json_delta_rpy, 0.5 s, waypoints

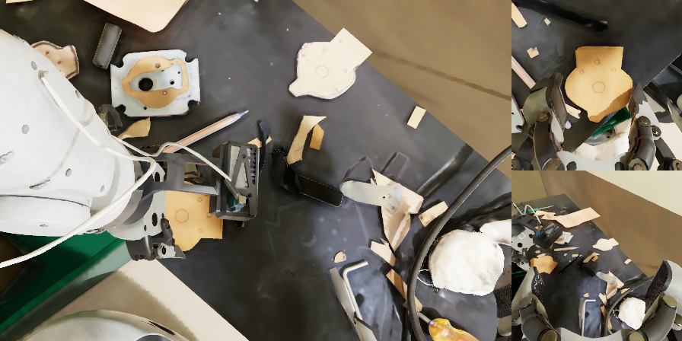R 365 -80 205, 50 86 -9, 87 -50 1, 120. L 280 141 23, 20 -24 -95, -76 -65 0, 71. Camera 255 6 774, 15 14 -98, 67 -75 0

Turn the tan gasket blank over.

{"right": {"position": {"x": -0.1, "y": 0.1, "z": 0.2}, "rotation": {"roll": 0.0, "pitch": 0.1, "yaw": 0.0}, "grip": 1.00}, "left": {"position": {"x": -1.8, "y": -2.0, "z": -10.5}, "rotation": {"roll": 0.3, "pitch": 0.2, "yaw": -0.6}, "grip": 0.73}}
